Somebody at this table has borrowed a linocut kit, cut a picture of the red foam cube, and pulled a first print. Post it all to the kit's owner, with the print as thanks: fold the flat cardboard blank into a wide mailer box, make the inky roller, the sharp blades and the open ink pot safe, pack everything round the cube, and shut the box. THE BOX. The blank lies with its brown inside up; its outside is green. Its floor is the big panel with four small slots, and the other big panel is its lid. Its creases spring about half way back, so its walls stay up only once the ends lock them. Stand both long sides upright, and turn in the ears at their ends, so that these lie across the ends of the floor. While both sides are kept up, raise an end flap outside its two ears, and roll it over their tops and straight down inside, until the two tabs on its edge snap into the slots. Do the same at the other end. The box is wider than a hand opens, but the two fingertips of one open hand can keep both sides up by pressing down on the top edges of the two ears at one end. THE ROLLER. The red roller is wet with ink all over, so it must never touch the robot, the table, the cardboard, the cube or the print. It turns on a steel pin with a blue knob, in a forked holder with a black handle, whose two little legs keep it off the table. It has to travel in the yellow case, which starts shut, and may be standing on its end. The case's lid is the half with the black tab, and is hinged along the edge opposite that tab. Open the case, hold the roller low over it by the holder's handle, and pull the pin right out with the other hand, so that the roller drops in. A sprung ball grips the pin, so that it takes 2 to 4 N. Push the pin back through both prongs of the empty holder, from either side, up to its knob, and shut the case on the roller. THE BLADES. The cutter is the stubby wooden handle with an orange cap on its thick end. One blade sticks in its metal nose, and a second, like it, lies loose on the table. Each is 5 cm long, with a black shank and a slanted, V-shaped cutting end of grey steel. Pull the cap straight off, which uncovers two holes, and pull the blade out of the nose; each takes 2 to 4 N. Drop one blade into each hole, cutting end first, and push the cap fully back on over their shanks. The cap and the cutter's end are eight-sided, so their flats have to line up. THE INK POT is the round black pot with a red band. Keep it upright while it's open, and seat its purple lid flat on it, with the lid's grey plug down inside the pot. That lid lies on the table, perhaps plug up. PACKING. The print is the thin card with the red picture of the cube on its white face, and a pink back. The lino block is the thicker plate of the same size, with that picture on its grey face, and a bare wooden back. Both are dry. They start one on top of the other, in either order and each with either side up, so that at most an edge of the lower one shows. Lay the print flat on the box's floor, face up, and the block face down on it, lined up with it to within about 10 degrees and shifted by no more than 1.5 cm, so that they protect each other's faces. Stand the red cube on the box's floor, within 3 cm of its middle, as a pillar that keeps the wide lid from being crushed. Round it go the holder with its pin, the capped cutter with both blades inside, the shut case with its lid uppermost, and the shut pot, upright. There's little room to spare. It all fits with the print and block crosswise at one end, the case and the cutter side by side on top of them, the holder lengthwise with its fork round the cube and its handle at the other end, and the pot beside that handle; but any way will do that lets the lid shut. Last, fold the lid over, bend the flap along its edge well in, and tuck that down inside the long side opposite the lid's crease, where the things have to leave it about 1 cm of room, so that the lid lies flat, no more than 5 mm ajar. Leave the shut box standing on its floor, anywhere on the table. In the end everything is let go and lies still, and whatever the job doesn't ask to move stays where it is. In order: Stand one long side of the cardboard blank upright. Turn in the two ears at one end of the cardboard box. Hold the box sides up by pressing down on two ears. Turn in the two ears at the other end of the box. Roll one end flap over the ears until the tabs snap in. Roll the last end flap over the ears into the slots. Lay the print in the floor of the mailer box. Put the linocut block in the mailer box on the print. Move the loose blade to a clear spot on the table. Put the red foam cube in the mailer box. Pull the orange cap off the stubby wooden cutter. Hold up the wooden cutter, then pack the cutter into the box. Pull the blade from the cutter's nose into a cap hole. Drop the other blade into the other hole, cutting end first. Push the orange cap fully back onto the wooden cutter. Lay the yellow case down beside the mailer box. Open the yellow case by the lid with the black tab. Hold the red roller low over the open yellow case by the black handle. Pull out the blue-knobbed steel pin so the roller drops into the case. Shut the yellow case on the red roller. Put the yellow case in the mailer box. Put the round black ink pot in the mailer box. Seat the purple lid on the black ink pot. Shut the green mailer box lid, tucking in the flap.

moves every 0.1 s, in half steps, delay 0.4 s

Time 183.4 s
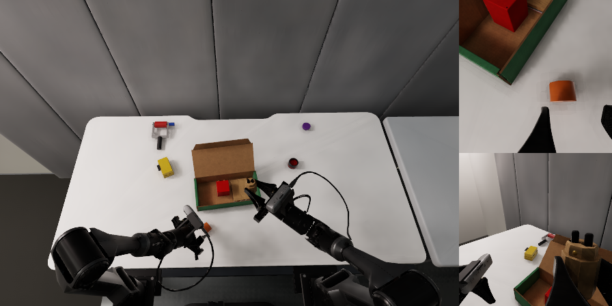C561 R516690330424508564564505576032 L476746306542583537566501425051

hold
L508516509
L517530514
L522532520
L528524523
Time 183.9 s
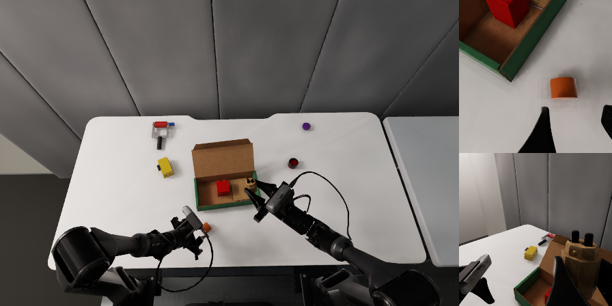C561 R516690330424508564564505576032 L475747306541583537566500425051

L528516523504504496500
L522508517504504496500
L518506516
L517506514
L518508516
